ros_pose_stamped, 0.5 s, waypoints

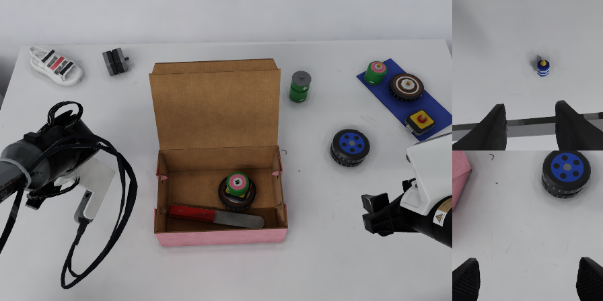R 233 -218 167, 57 18 -80, 31 -95 1, 59. L 316 333 76, 19 53 -83, -97 26 -5, 30. Camera 5 1 706, 49 2 -87, 1 -100 -2
right_pose: {position: {x: 0.2332, y: -0.2182, z: 0.1673}, orientation: {x: -0.937, y: -0.149, z: -0.314, w: 0.046}}
right_gripper: {position: 0.0587}
left_pose: {position: {x: 0.3157, y: 0.3328, z: 0.0764}, orientation: {x: -0.589, y: 0.752, z: 0.159, w: 0.248}}
left_gripper: {position: 0.0297}

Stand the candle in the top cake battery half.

right_pose: {position: {x: 0.2333, y: -0.2182, z: 0.1674}, orientation: {x: -0.937, y: -0.149, z: -0.313, w: 0.047}}
right_gripper: {position: 0.0589}
left_pose: {position: {x: 0.3087, y: 0.3411, z: 0.0740}, orientation: {x: -0.578, y: 0.752, z: 0.191, w: 0.252}}
left_gripper: {position: 0.0300}
